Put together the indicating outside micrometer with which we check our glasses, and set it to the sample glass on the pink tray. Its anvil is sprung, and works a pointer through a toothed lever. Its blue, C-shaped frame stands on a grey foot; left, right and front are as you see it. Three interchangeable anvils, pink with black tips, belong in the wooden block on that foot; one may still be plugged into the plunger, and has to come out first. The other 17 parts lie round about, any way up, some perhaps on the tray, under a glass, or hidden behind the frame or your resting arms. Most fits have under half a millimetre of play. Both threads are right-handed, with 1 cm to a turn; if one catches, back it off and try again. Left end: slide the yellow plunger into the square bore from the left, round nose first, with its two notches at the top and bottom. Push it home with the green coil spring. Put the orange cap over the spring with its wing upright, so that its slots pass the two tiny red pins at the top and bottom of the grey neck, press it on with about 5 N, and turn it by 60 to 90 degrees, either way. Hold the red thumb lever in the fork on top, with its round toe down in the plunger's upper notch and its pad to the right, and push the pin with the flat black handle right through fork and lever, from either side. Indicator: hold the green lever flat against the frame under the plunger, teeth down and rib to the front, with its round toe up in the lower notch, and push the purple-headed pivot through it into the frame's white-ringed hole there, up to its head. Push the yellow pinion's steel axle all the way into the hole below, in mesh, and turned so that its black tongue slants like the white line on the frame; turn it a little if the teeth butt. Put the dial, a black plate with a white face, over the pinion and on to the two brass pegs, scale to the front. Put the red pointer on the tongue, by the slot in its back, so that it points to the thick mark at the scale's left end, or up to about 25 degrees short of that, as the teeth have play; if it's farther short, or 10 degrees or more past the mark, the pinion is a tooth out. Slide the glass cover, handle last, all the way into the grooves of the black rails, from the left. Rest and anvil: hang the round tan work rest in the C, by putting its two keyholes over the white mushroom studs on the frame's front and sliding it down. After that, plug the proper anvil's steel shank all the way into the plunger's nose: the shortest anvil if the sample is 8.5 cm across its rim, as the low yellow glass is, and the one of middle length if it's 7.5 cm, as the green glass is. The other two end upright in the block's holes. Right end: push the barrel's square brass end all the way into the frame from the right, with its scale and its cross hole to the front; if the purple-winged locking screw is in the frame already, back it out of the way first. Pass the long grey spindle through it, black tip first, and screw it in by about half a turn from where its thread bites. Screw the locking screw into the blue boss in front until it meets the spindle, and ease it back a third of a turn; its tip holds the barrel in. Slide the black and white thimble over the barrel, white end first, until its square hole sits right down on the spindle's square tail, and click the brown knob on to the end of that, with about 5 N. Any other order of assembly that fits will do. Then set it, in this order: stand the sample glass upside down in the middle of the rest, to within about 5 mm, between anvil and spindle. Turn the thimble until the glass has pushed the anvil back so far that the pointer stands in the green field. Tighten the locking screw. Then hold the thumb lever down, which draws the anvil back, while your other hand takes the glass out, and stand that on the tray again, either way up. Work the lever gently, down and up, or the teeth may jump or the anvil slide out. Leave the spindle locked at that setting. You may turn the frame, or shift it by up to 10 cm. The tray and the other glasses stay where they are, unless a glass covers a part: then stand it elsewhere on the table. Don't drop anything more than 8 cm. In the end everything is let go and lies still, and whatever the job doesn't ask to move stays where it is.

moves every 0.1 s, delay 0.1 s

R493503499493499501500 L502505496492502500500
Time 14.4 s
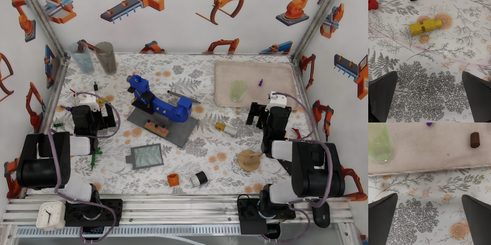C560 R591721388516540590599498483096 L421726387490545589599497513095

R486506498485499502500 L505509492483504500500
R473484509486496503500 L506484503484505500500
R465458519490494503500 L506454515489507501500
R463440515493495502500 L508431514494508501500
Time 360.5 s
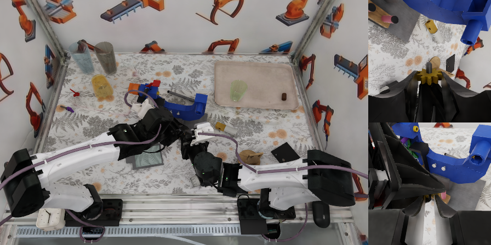C560 R507691349465511593593516533012 L506691352544562565559426530033

R501503499
R501503500
R501503500
R501502500
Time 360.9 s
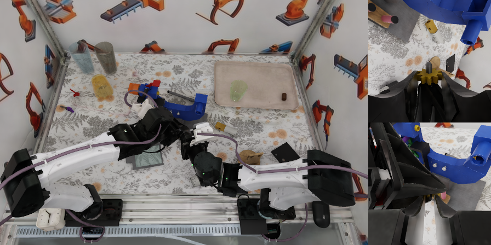C560 R507691349464511593593514534012 L506691352544562565559426530033

R502502500
R502502500
R502502500
R501502499
hold
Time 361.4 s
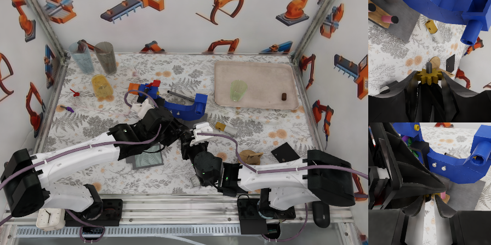C560 R507691349464511593593514534012 L506691352544562565559426530033

hold
R500500500500500501488
R500500499500500501488
hold
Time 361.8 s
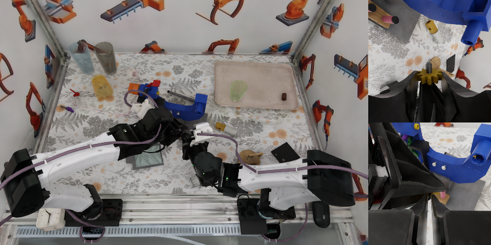C560 R507692349464511593593513534003 L506692352544562565560426530033

hold
hold
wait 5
L500501499501500500514
L500500499501500500513
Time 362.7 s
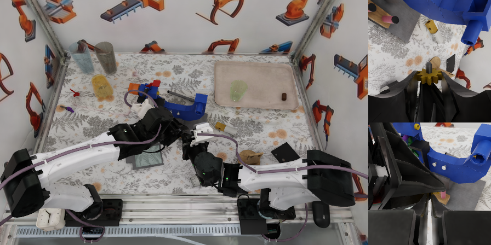C560 R507692349464511593593514535003 L506692352544562565560426530033

L500501500500500500512
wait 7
L498501498500499501500
L495501496499499502500
L490496492498498503500
L486491489498498504500
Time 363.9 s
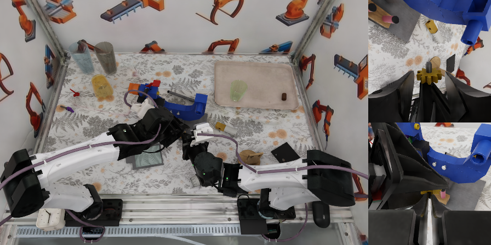C560 R507692349464511593593514534003 L505692352544563565560426531045

L476486484499501508500
L468483482500504511500
L458487486501506515500
L452493491502508518500
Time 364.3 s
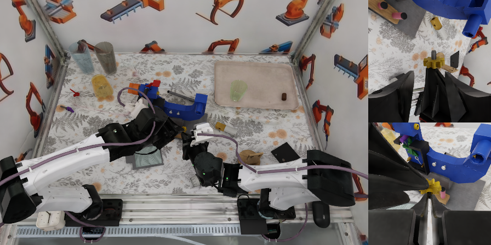C560 R507692349464511593593514534003 L500687348542565563564429529045

L453498495501507518500
R499498503502504498498 L453501496500508518500
R498496507505508497498 L454501496500508517500
R496494509507511495498 L452501496501509517500
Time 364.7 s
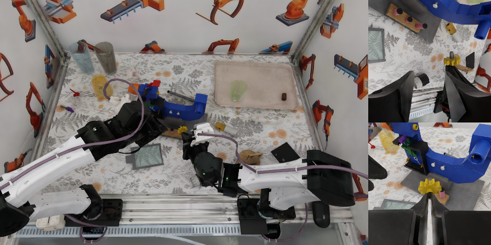C560 R508692350466511594594513532003 L485684348535568564575439524045

R495492507506508496498 L467501495500508513500
R487492507506508494498 L468500495500508512500
R480497508505508491498 L465500497500509513500
R472505509505508487498 L456498499501508514500
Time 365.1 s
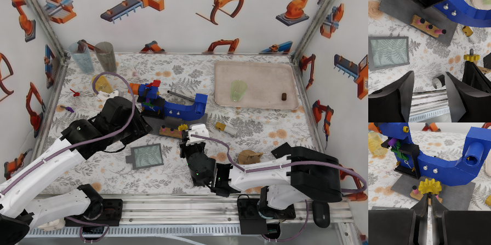C560 R506693353477508597597505522003 L472685349528572563584450520045

R480505505504505489498 L469496497501507511500
R481503508504506489498 L471496496501509511500
R478501512504507488498 L468498498501509512500
R470503516504508486498 L458498501502508513500
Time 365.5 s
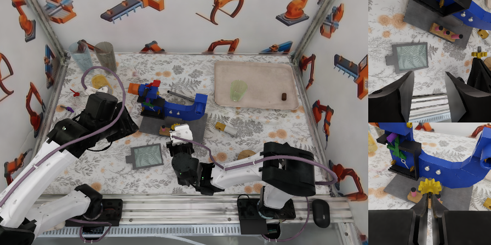C560 R499696356485506599599494516003 L460684350522573564590459516045

R479504512502506488498 L471497499502508510500
R482504513502507488498 L474496498502510510500
R481502516502508488498 L471496500502510511500
R475505521503509485498 L461495503503508513500
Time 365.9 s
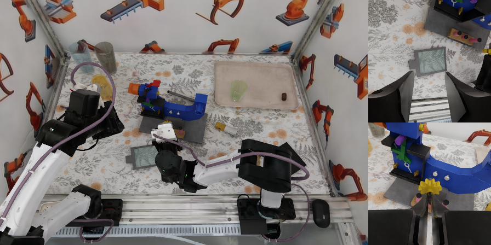C560 R492697358490505599598486510003 L450683351517573566594468512045

R484507518502507487498 L472495501502508510500
R487509518501507487498 L474494501503510510500
R487508519501508488498 L471494502503509511500
R480510523501509488498 L462494505504508512500
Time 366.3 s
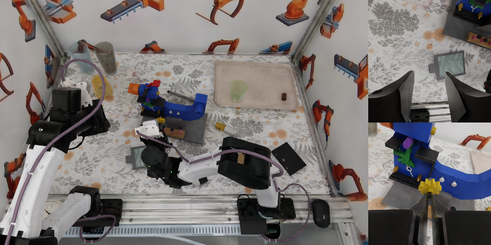C560 R486699363498504600597477503003 L438683353510573567597478509045

R486512518500507488498 L473494504504508510500
R489516518500507487498 L473493504504509510500
R489518519500508487498 L471493506504509511500
R485521523499509487498 L463492509505507512500
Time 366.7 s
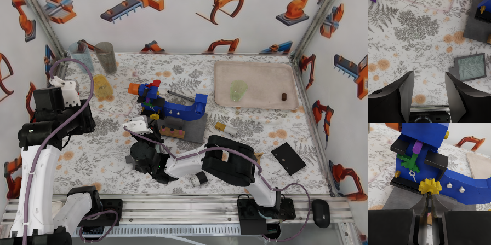C560 R480702368505502600595470496003 L426682353503573569599489506045

R489521520499508487498 L471492510505507511500
R493522519498507488498 L480494510504506507500
R494522517498506488498 L487494510504503504500
R494523516498505489498 L489494509503500501500
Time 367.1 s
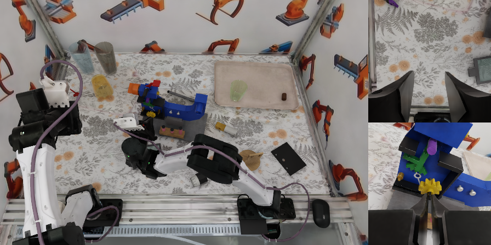C560 R476707374514501599592464488003 L416682352497571570600499505045

R495523515498505489498 L491494509
R496521513498504490498 L492494509503499500500
R496517511498503492498 L494494509503499500500
R497515510499503493498 L495494509503499500500
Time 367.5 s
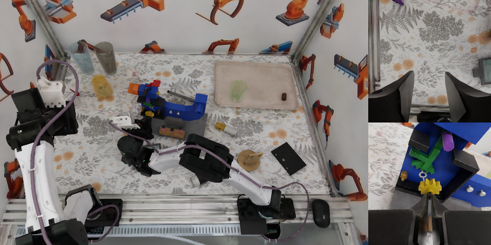C560 R474712377518501598590459484003 L414683352496572569600500507045

R498514510499502493498 L494494508503499500500
R498516510498502492498 L493494508503498499500
R498516510498502492498 L492495508503498499500
R498514509498502493498 L494495509503499499500
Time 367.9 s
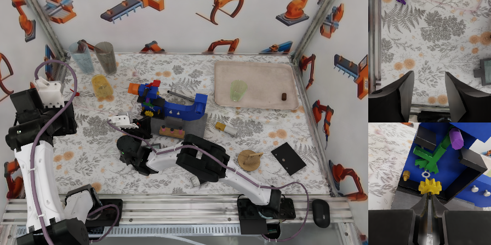C560 R473713378520501598589458482003 L412683352494573569600500509045

R499513507498501493498 L497494509503500500500
R500513506498501492498 L499494510503501500500
R500512506498500492498 L499494510503501500500
R500512506498500493498 L498494509503501500500
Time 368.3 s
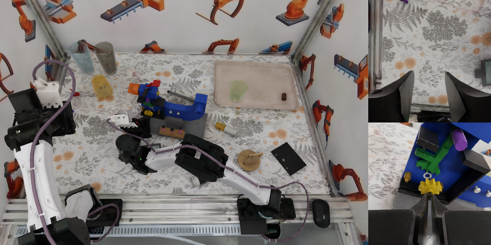C560 R473714379521501598589458481003 L412683352493573568599500510045

R500511505498500494498 L498494509503501500500
R500509505499500495498 L499494508503501500500
R499507503499500495498 L500495506
R499504501499499496498 L500497504
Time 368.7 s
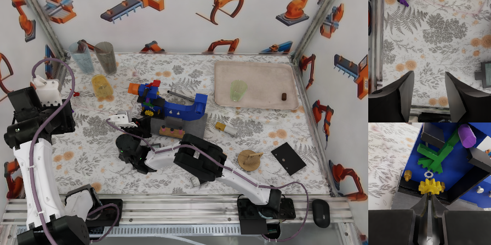C560 R473717380522501598586453481003 L411682354493571570600500510045

L501499502
R499497500
R499497500
R499498500
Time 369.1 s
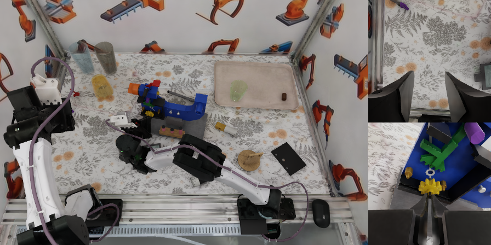C560 R473717380522501598586452481003 L411681354494571570600499509045

R499498500
R499498500
R499498500
R499497500
R499497500
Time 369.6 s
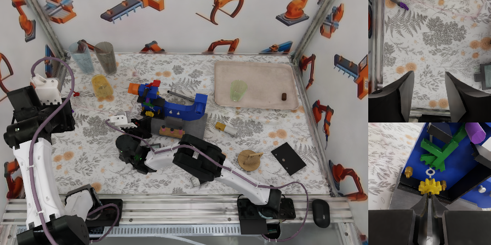C560 R474718380522501598585451481003 L411681354494571570600499509045

R499497500
R499497501
R498497503501499502498
R500497505
R501496508
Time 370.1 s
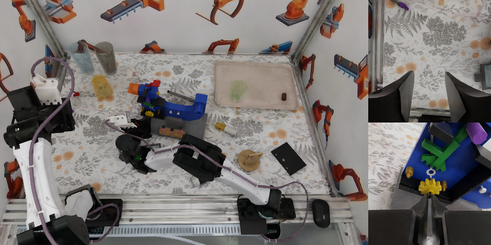C560 R473718381521501598585451482003 L411681354494571570600499509045

R502496509
R502496507
R501497504
R499496501
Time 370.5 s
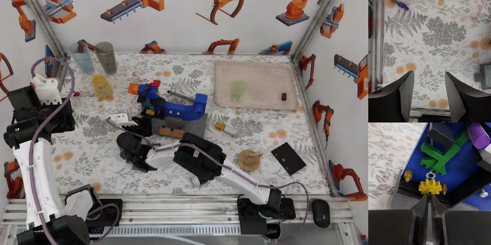C560 R474718382521501598585451482003 L411681354494571570600499509045

R499496501
R499497501
R499497501
R499497500
R499497500
R499497500
R500497501
R500497500
R500498500
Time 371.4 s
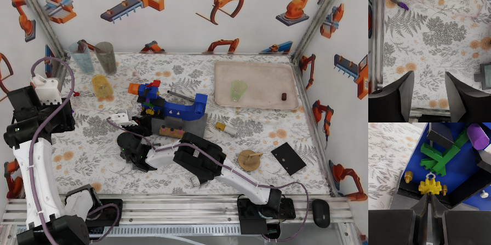C560 R474717383521501598586452482003 L411681354494571570600499509045

R500498500
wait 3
R500498501
R500498502
R500498503
R500499504
R501499506
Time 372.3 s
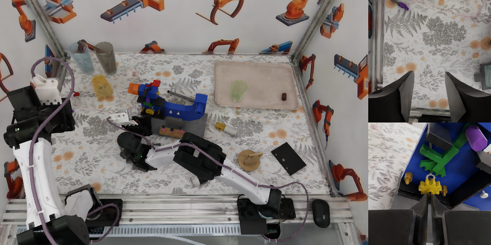C560 R474717383521501598586453482003 L411681354494571570600499509045

R502500507
R502501505
R501501504
R501501504
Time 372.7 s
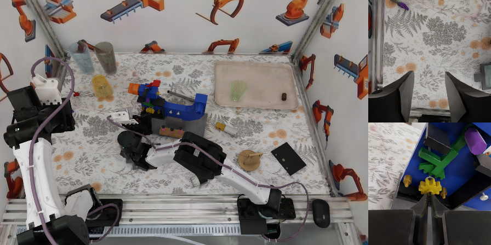C560 R474717384522501598586453481003 L411681354494571570600499509045

R501501504
R501501504
R501501504
R501501504
R501501503
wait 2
R499500498
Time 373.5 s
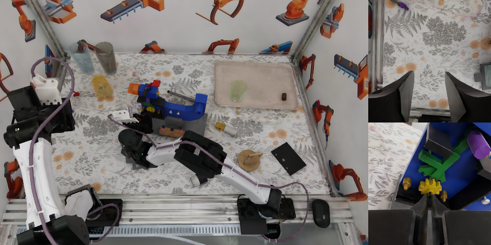C560 R474717386521501598586453482003 L411681354494571570600499509045

R499500496
R499500496
R499500498
R499500500
R500500502
R501500504
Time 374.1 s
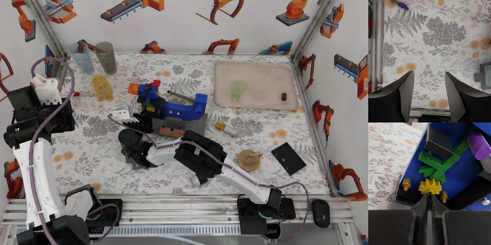C560 R474717386521501598586452482003 L411681354494571570600499509045

R503500507500501500498
R504499509
R504500509500502500498
R504499508
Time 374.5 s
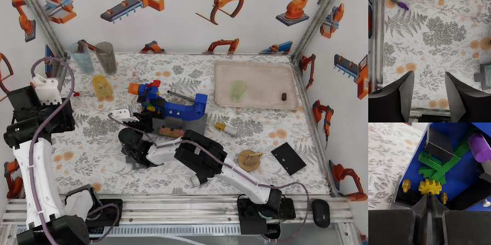C560 R475717386521501598586452482003 L411681354494571570600499509045

R503500506
R503499506
R503499506
R503499506
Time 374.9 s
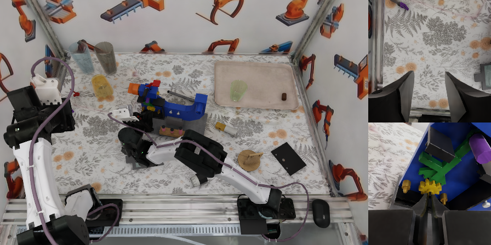C560 R475717387521501598585451482003 L411681354494571570600499509045

R503499506
R503499506
R503499505
R503499505
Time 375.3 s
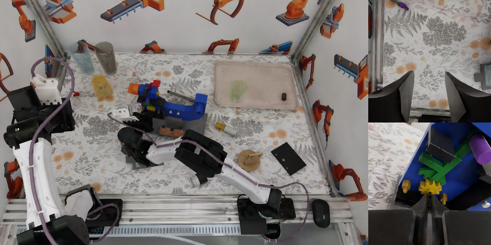C560 R475717387522501598585451482003 L411681354494571570600499509045

R503499505
R503499505
R503500505
R503500505
R503500505
R503500505
R502500505
R503500505
R502500503
R502500502500501500498
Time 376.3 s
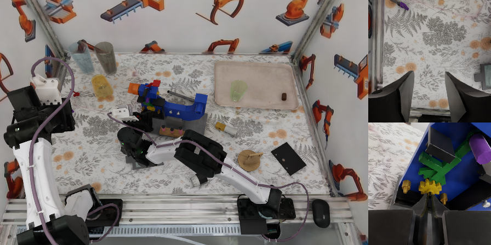C560 R474717387522501598585451481003 L411681354494571570600499509045

R501500501500500500514
R500500501500500500511
R500500500500500500508
R500505496
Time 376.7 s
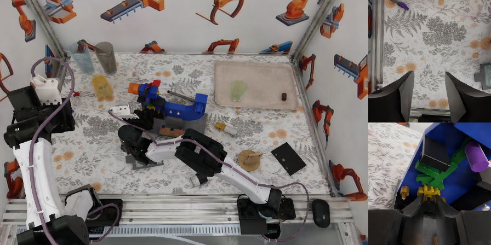C560 R475715388523501597586454480014 L411681354494571570600499509045

R500506494499499497500
R500506494499499497500
R500506494499499497500
R500506494499499497500
R500506495499499497500
R500506495499499497500
R500506495499499497500
R500506495498499497500
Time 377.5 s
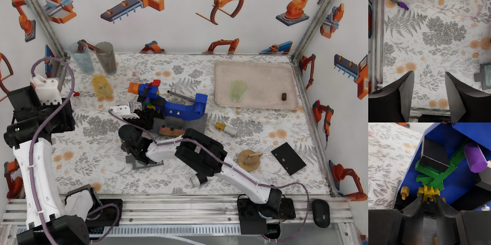C560 R475715389523500597587455480014 L411681354494571570600499509045

R500506495498500497500
R500505495498500497500
R500504496498500497500
R499504496
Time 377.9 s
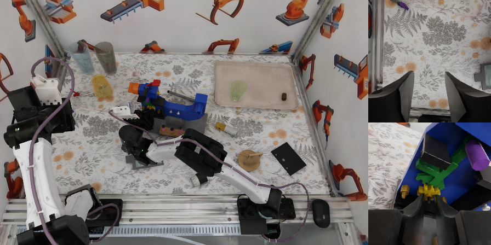C560 R475716388522501597586453481014 L411681354494571570600499509045

R498501497
R498499497
R498497498
R499497498
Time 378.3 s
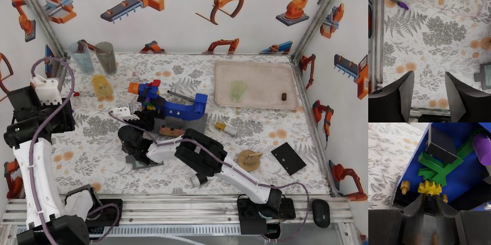C560 R475718388522502597585450481014 L411681354494571570600499509045

R499496499
R499496499
R500496500
R500496499
R500496499
R500496500
R500496497
R500496494501501502500
R499496486
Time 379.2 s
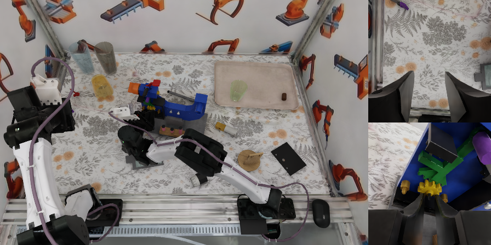C560 R476718388523502597585451481014 L411681354494571570600499509045

R497496478501502502500
R499508471498501501500
R502518468494500500500
R504518477494500499500
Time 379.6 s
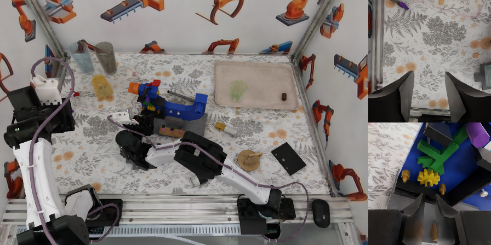C560 R475719382524503597585451481014 L411681354494571570600499509045

R511510481493501502500
R517506482491502504500
R519494479488502508540
R516482476486502513540
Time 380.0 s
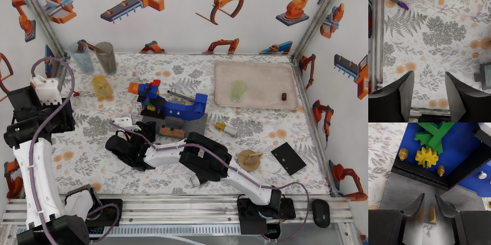C560 R477721377524510597586452483021 L411681354494571570600499509045

R521466473485501512540
R527455472485501509540
R540449472486501504536
R546448472487502501518
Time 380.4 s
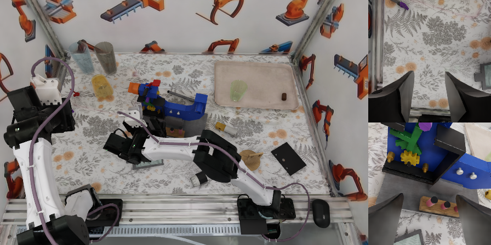C560 R482709371522524594592464488086 L411681354494571570600499509045

R554455471487502498500
R560464469487502495500
R557478470487501493500
R551485474488502493500
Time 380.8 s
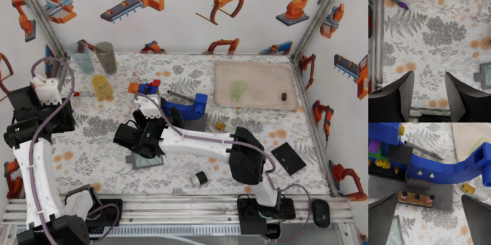C560 R496690364522535591595469489095 L411681354494571570600499509045

R546489476489502493500
R534496482491501493500
R536498483490501491500
R540499483489501490500
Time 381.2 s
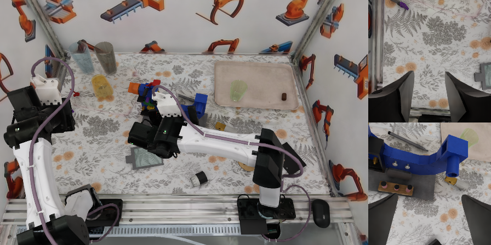C560 R508684358524542588594468489095 L411681354494571570600499509045

R547497482487501490500
R538498486489501491500
R540500489487502490500
R545504493484502487500
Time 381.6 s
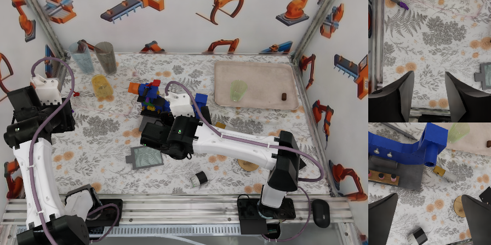C560 R518680353524549584594466493095 L411681354494571570600499509045

R549508494482502486500
R552508497480502485500
R552510499479502484500
R542512499481500485500
